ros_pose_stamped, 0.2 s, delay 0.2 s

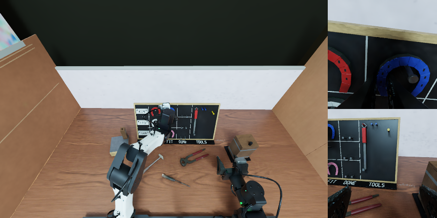R 250 -228 196, 99 11 -7, 11 -99 0, 84. L 531 73 218, 94 0 -35, 4 -99 9, 11. Camera -44 65 849, 69 3 -72, 2 -100 -2
right_pose: {position: {x: 0.2496, y: -0.2279, z: 0.1955}, orientation: {x: -0.730, y: -0.039, z: -0.681, w: 0.039}}
right_gripper: {position: 0.0839}
left_pose: {position: {x: 0.5311, y: 0.0730, z: 0.2177}, orientation: {x: 0.821, y: 0.041, z: 0.569, w: 0.029}}
left_gripper: {position: 0.0111}

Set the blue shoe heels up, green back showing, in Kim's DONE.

right_pose: {position: {x: 0.2586, y: -0.1668, z: 0.2361}, orientation: {x: -0.636, y: -0.315, z: -0.704, w: 0.014}}
right_gripper: {position: 0.0645}
left_pose: {position: {x: 0.5000, y: 0.0685, z: 0.2633}, orientation: {x: 0.812, y: 0.044, z: 0.578, w: 0.064}}
left_gripper: {position: 0.0000}
